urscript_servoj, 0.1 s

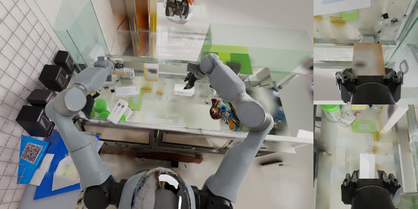R joints -128 -71 72 59 64 -15 -60, 659 -126 123, 17 28 -94, 98 -3 17, 54. L joints 124 61 -47 -66 28 -20 8, 785 360 116, 67 3 -74, -5 100 0, 90. Camera 43 18 1038, 44 3 -90, 9 -100 1
servoj([-2.2333, -1.2463, 1.2587, 1.0352, 1.1207, -0.2646, -1.0517]) # right
rq_move(120) # right
servoj([2.1707, 1.0713, -0.8169, -1.1506, 0.4899, -0.3452, 0.1400]) # left
rq_move(28) # left

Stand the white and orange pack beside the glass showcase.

servoj([-2.2479, -1.2515, 1.2696, 1.0107, 1.1056, -0.2820, -1.0747]) # right
rq_move(118) # right
servoj([2.1839, 1.0701, -0.8141, -1.1507, 0.4970, -0.3283, 0.1360]) # left
rq_move(130) # left
